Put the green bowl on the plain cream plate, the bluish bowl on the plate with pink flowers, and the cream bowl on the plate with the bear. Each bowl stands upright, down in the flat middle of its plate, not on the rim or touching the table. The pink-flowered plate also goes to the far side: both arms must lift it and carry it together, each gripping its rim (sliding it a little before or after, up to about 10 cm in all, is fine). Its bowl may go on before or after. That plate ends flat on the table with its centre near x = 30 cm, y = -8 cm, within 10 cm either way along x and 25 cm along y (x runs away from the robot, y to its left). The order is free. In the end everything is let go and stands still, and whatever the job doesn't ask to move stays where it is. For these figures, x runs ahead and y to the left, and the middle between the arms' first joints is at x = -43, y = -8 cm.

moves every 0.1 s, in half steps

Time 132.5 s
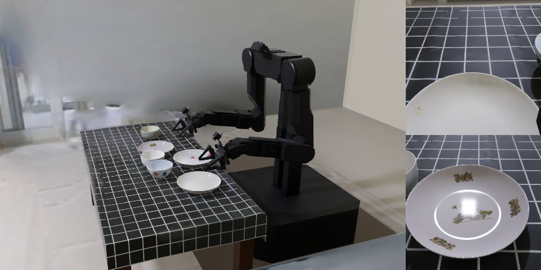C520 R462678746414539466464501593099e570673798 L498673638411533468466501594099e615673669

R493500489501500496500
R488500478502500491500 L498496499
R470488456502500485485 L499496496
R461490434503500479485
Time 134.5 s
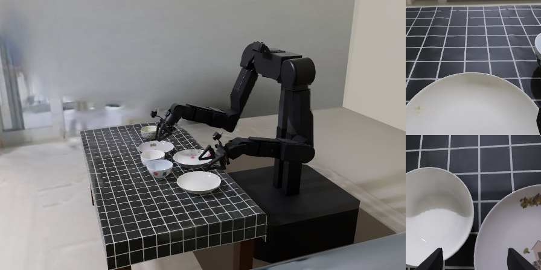C520 R441674711445578472467510594047e527664769 L498673638411533468466500594099e615673669

R491502482502500493500e466482505
R486498487505498497500
R488504501
R494506502
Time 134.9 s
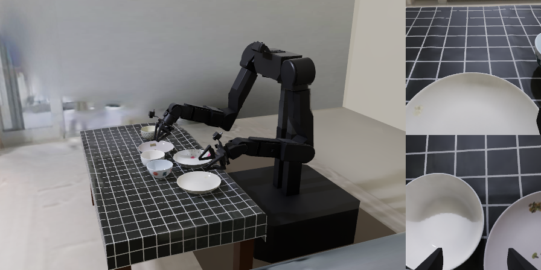C520 R440674709446580472467510594047e523662769 L498673638411533468467500594099e615673669

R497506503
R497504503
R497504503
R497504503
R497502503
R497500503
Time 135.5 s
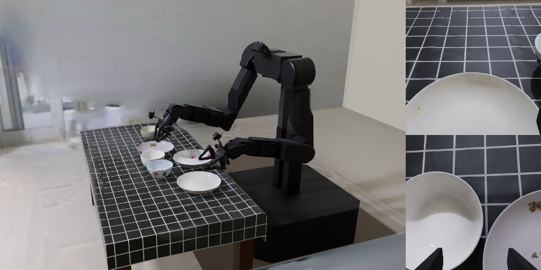C520 R440674709447580473467510594047e522662769 L498673638411533468467500594099e615673669

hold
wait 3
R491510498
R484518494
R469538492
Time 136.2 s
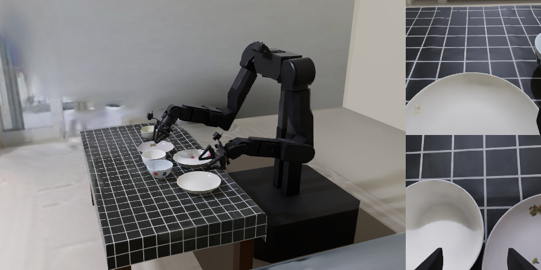C520 R438676708447580473466510594047e521661769 L498673638411533468467500594099e615673669

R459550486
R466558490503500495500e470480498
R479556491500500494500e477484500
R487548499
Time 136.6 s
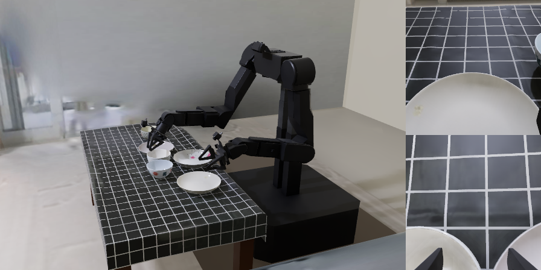C520 R431685706447580472466510594047e516658768 L498673638411533468467500594099e615673669

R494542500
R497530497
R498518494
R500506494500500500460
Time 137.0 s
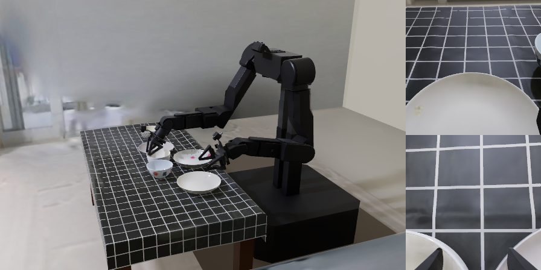C520 R430691706448581473466509594041e516657768 L498673638411533468467500594099e615673669

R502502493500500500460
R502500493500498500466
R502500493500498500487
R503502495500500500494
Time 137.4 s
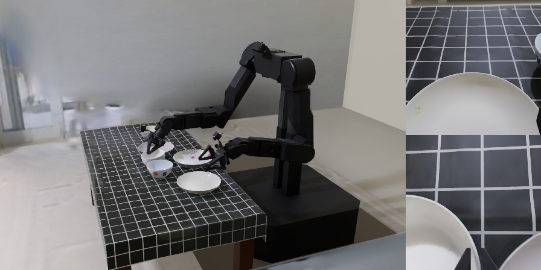C520 R430690706447581473466509594006e516657768 L498673638411533468467500594099e615673669

R503502495500500500494
R505502495499500498494
R505490495
R501478498
R501448496e488492509
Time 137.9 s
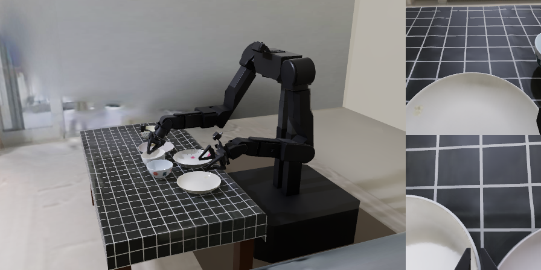C520 R431690707450583474467509594006e515657768 L498673638411533468467500594099e615673669

R499420496e482488511
R492404492494496510494
R478396496493500514494
R482428496495500512494
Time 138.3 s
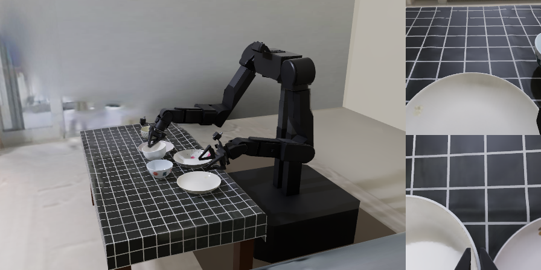C520 R432680706451583474467510594006e513655768 L498673638411533468467500594099e615673669

R489456497497498511494
R494472500498500507494
R494474502498500507494
R492474502498500507494
R492474502498500507494
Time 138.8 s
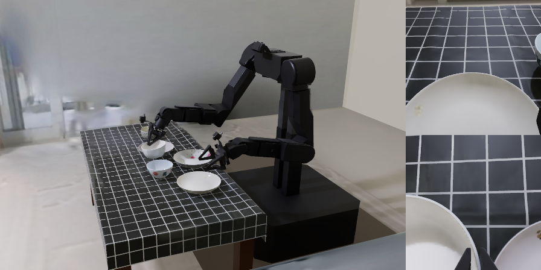C520 R431678705450582473466510594006e513655768 L498673638411533468467500594099e615673669

R494480502
R494486502
R496492501
R497494503
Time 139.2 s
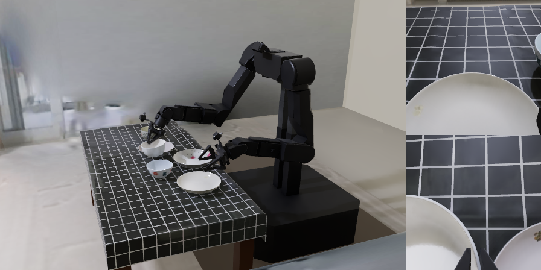C520 R431676705449582473466510594006e512655769 L498673638411533468467500594099e615673669

R498496501
hold
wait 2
R500488506
R500478516
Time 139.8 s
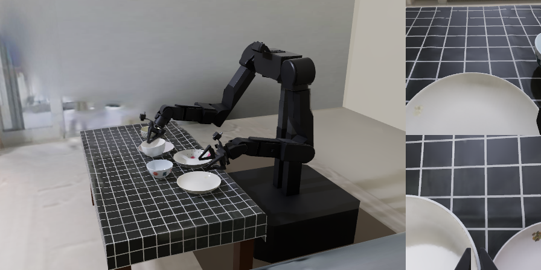C520 R431675706449582473466510594006e512655770 L498673638411533468467500594099e615673669

R496464540
R496460561
R496472555
R502494560
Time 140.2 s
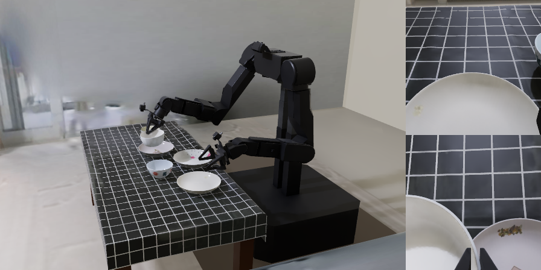C520 R429666715446580473466508594006e511654776 L498673638411533468467500594099e615673669

R510514561
R512522574
R507532581
R507538573e524510566
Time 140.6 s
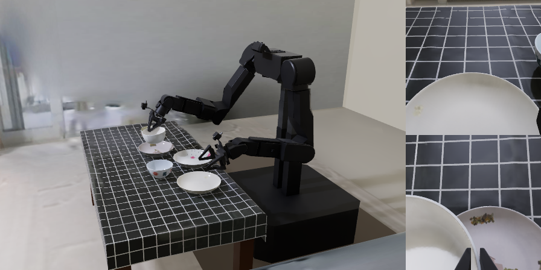C520 R429668728447580472465509593006e514656786 L498673638411533468467500594099e615673669

R509544570e525510564
R508550568
R510552553
R511548541
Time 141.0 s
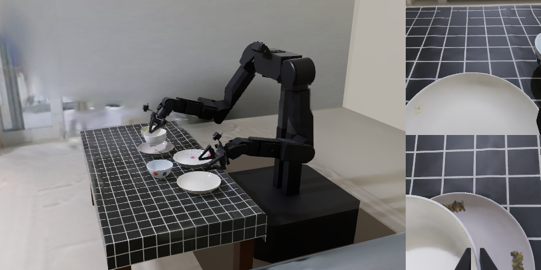C520 R429674738446580473465509593006e517657795 L498673638411533468467500594099e615673669

R510542537
R506544529
R508546523
R509550518500502494494
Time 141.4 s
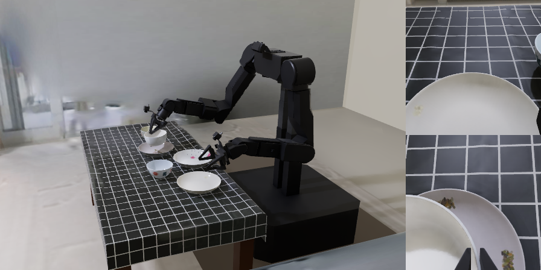C520 R429677741445579472464508593006e519658798 L498673638411533468467500594099e615673669

R511550518500502492494
R510550520500502492494
R507542519500502492494
R509544518502504491494
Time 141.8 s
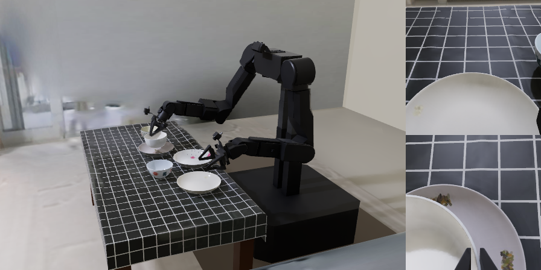C520 R429680742445579471464509593006e520658798 L498673638411533468467500594099e615673669

R510544514502504491494
R509542512502502491494
R511540511500502492494
R511534511500502494494
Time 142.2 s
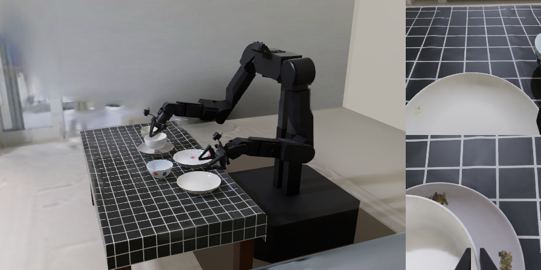C520 R429681743445579472464509593006e520658798 L498673638411533468467500594099e615673669

R511532509500502494494
R511530509500502494494
R511530509500502494494
R508526508500502494494
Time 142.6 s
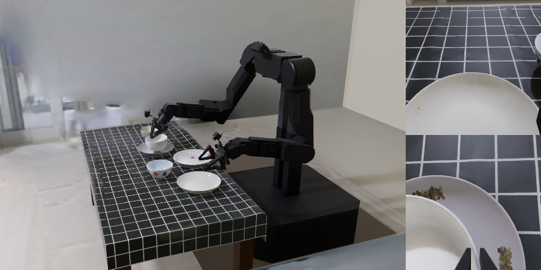C520 R430684744447580472465509593006e521659799 L498673638411533468467500594099e615673669

R505514505
hold
hold
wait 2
R502502499 L489502505503500497500
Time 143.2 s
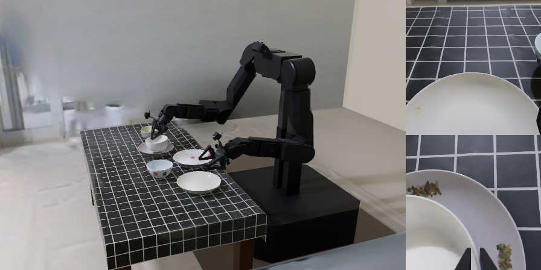C520 R430685744447580473466509593006e521659799 L498673638411534468466500594099e614673669

R502506501 L480502510508502492500
R503510503500500500506 L451496517515502486486
R503512505 L429494529522504482486
R503510503 L440492533514506492492
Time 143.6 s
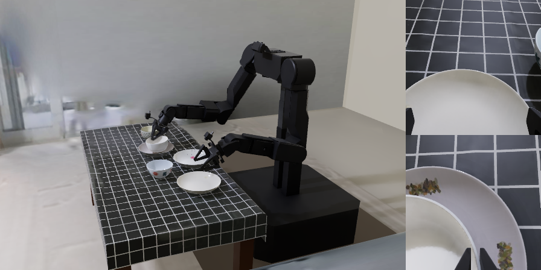C520 R431687744447580472466509593006e522659799 L490673639416546472466495594084e604674668

R501506504500500500514 L442496538514508490489
R499504502500500500509 L443518542520508476489
R499504502 L437504542519508485493
R501502502502500499512 L427486543518508489489
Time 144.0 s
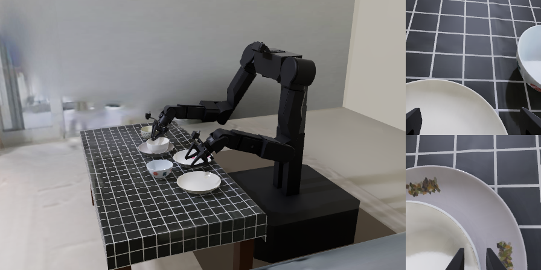C520 R431687744447580472466510593018e522659799 L481674642422559480467487593070e590673668

R501498504502500499512 L433504545521506480489
R501498502502500499508 L441510543518506483493
R501476504 L433498545517508485489e424476481
R502454506 L433506545521508478489e418468474
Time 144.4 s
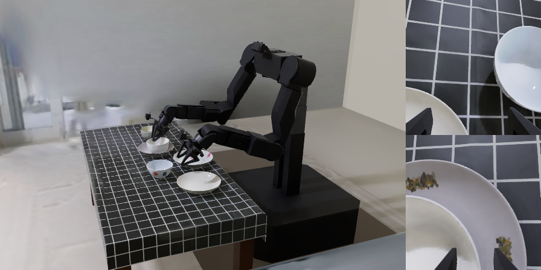C520 R432687745449582473466510594027e522659800 L471675649430571491466477591052e577670667

R497450503 L443504536512510482494
R493436514498500507506 L452496523509506489495
R495426528499500504506 L465510530511506487495
R488434524500500508500 L473512530508506490500e469484486
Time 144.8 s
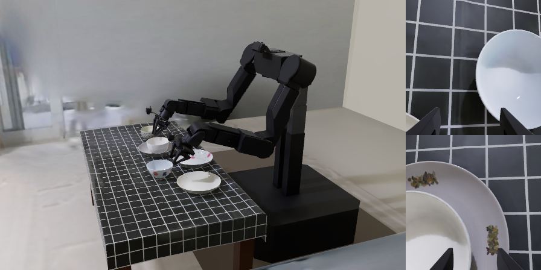C520 R433679749450582474466510594032e522658803 L463676651437578499465473590044e567665664

R483450538501500510505 L481498522503504497500e484488479
R487468551499498504505 L493500512496506499500
R486472572 L498502501
R485478575503502505506 L499502502
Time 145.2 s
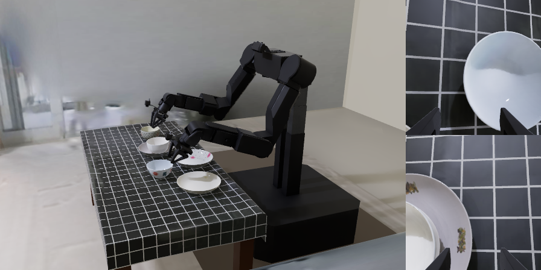C520 R429673759447581473466509594037e521655809 L462675653437578500466472590044e565664662

R494488555503500503506 L498502507
R501498541 L497500505e499494480
R500498537 Le500492477
R499498534e502484531 L499498496
